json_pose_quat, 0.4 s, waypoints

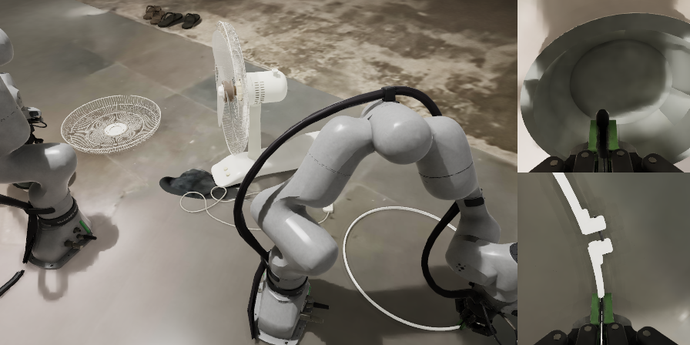R 65 -913 17, 0 0 -100, -82 -57 1, 5. L 198 710 102, -21 -10 -97, 42 -91 1, 10. Camera -518 -479 1008, 70 22 -68, 31 -95 0
{"right": {"position": [0.065, -0.913, 0.017], "rotation": [0.003, 0.887, -0.461, -0.001], "gripper": 0.005}, "left": {"position": [0.198, 0.710, 0.102], "rotation": [0.027, 0.971, 0.211, -0.112], "gripper": 0.010}}

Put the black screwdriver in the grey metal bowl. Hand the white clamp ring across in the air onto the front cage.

{"right": {"position": [0.064, -0.913, 0.017], "rotation": [0.000, 0.887, -0.462, -0.002], "gripper": 0.000}, "left": {"position": [0.199, 0.718, 0.099], "rotation": [0.022, 0.971, 0.211, -0.110], "gripper": 0.000}}
